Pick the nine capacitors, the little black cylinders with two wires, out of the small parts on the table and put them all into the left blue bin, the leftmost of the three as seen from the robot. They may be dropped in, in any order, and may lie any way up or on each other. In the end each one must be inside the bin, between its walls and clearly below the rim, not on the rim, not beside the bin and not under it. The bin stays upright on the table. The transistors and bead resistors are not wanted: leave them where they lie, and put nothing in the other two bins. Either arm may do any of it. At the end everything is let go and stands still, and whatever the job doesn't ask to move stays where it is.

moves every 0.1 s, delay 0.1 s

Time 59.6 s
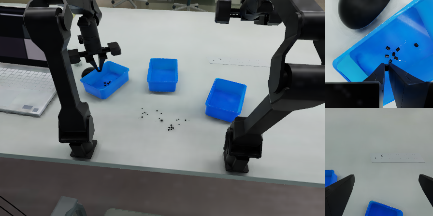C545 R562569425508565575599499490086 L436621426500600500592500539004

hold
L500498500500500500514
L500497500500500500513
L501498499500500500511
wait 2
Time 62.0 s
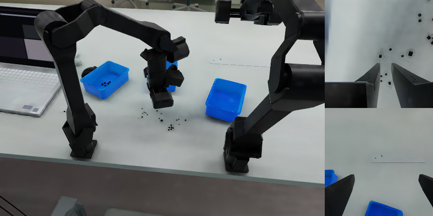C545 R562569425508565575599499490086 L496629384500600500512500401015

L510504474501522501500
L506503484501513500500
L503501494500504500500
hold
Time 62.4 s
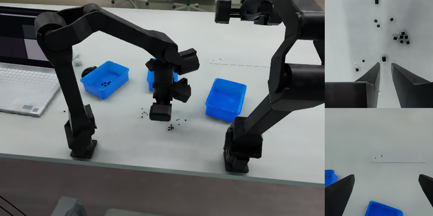C545 R562569425508565575599499490086 L499630377500600500491500400015

hold
hold
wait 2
L500506500500503500500
L500512500500505500500
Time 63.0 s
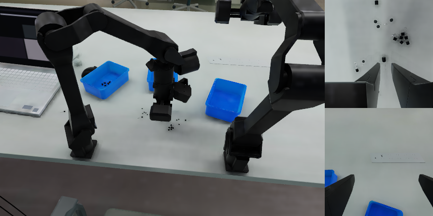C545 R562569425508565575599499490086 L499630377500600500490500400015

L500515500500506500500
L500510500500504500500
L499510500
L500511500
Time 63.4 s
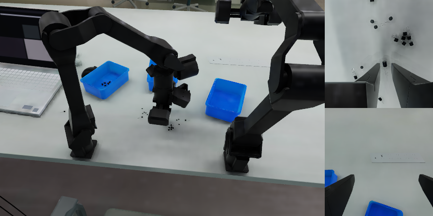C545 R562569425508565575599499490086 L499635377500600500484500401015

L500511499
L500508500
L500506500
L500503500500500500485
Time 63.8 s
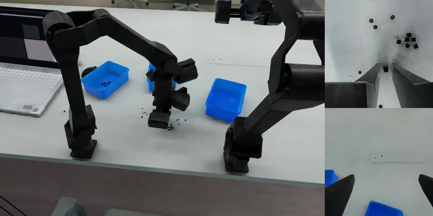C545 R562569425508565575599499490086 L499639377500600500484500401015

L500501500500500500485
hold
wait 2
L500494500
L499489500
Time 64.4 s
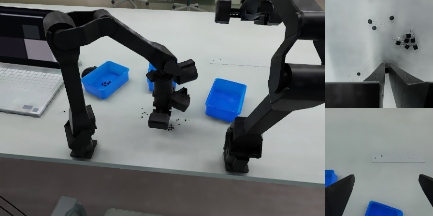C545 R562569425508565575599499490086 L499638377500600500484500401003

L500485500
L500484501
L501484501
L500485500
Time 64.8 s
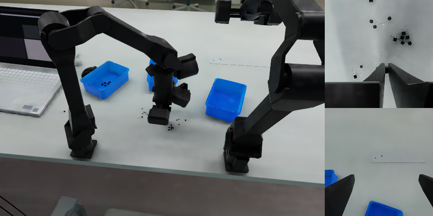C545 R562569425508565575599499490086 L499632377500600499484499401003

L500487500
L500493500
L500498501
hold
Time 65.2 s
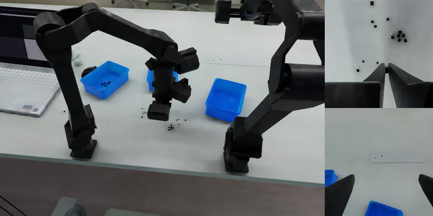C545 R562569425508565575599499490086 L499629377500600499484499401003

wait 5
L499500503500499500497
L498498513500495500497
L493496527500489500497
L487494539500485500497
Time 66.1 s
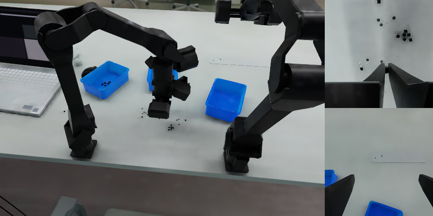C545 R562569425508565575599499490086 L498629381500600500489500401003

L479494549500480500497
L472493556500477500497
L463492560500475500497
L453491560500473500497
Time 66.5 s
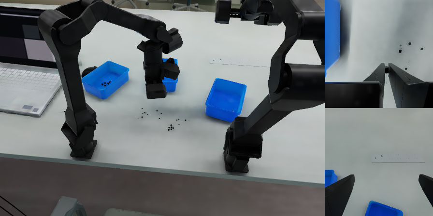C545 R562569425508565575599499490086 L489626400500600500518500402003

L443492558500472500497
L438492551500473500497
L434493544500474500497
L435494535500476500497
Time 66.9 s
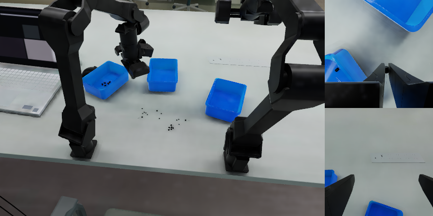C545 R562569425508565575599499490086 L463623424500600500557500418003

L439495527500478500497
L447496518500482500497
L459497511500487500497
L475498506500492500497
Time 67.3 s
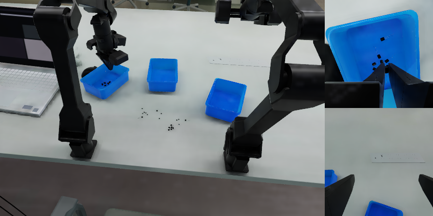C545 R562569425508565575599499490086 L444621432500600500575500433003

L491499503500497500497
hold
hold
hold
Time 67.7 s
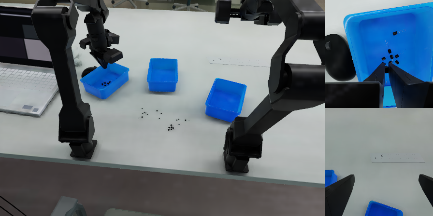C545 R562569425508565575599499490086 L440621433500600500577500437003

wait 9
L500499499500500500540
L500497500500500500540
L500497501500500500535
L499499500500499500513
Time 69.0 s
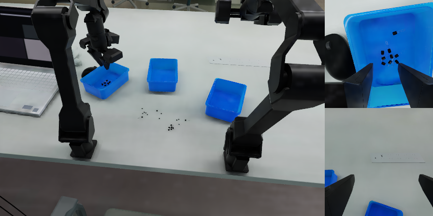C545 R562569425508565575599499490086 L440620433500600500577500437040

hold
hold
hold
hold
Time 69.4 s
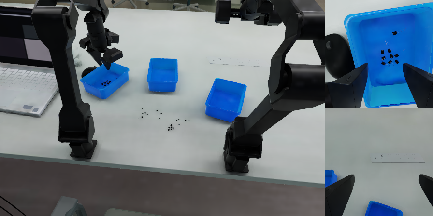C545 R562569425508565575599499490086 L440620433500600500578500437045

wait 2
L500490498
L500468491
L499450484
L500456484
L500480492
